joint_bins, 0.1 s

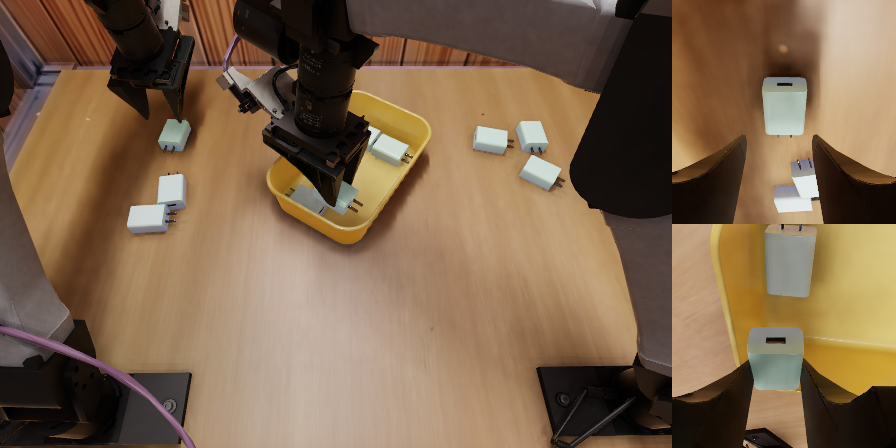R joints 52 129 119 -75 -8 -5, 247 34 86, -6 14 -99, 83 -54 -13, 34. L joints -2 121 100 -59 0 5, 413 296 62, 17 0 -98, -12 -99 -2, 50. Camera -59 40 504, 51 -1 -86, -2 -100 1

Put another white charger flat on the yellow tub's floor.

128 128 126 130 130 128 64 128 128 128 128 128 128 143
